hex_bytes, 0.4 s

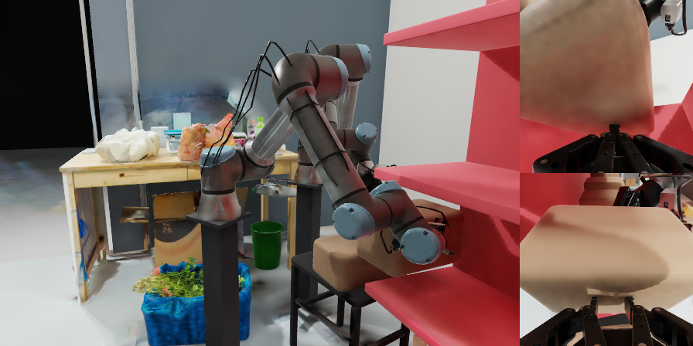R 435 388 1098, 23 73 -65, -95 1 -33, 43. L 503 382 897, 55 28 79, 32 -94 12, 0. Camera 557, 0 21 98, 100 0 0

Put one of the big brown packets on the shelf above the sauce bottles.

8927D78F28038967FA83E6FC7D4795800800800FF1
